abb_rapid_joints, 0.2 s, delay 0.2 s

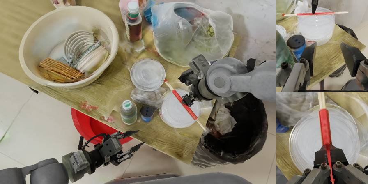R joints 59 36 -114 122 131 -36 28, 362 -169 94, 11 18 -98, 50 -86 -11, 7. L joints -6 -15 95 -136 -40 -8 -9, 246 4 138, 35 -84 -41, -92 -39 0, 39. Camera 108 23 962, 34 -4 -94, -11 -99 0
T_ROB_R: MoveAbsJ [59.4,36.1,-113.7,122.4,131.0,-35.5,28.3], vmax, fine, tool0;
T_ROB_R: g_MoveTo 7.0;
T_ROB_L: MoveAbsJ [-6.4,-14.8,94.8,-136.2,-40.2,-8.1,-9.1], vmax, fine, tool0;
T_ROB_L: g_MoveTo 39.4;

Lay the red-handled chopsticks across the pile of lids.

T_ROB_R: MoveAbsJ [60.2,36.5,-114.6,122.5,130.7,-35.6,27.9], vmax, fine, tool0;
T_ROB_R: g_MoveTo 24.3;
T_ROB_L: g_MoveTo 40.2;
